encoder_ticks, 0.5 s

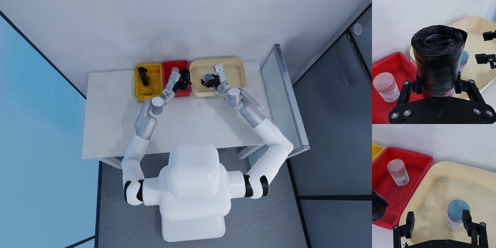R joints 53 43 -55 -93 73 36 -17, 622 -128 179, 77 39 -50, 44 -90 -2, 69. L joints -34 17 31 -93 -28 37 -8, 609 13 208, 77 -58 -26, -61 -80 0, 39. Camera -33 37 1236, 34 -2 -94, -5 -100 0
2654,2540,1426,988,2873,2456,1856,69,1656,2238,2402,990,1731,2465,1960,39

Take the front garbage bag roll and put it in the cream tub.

2572,2588,1467,810,2804,2328,1902,70,1656,2238,2402,990,1731,2465,1960,0
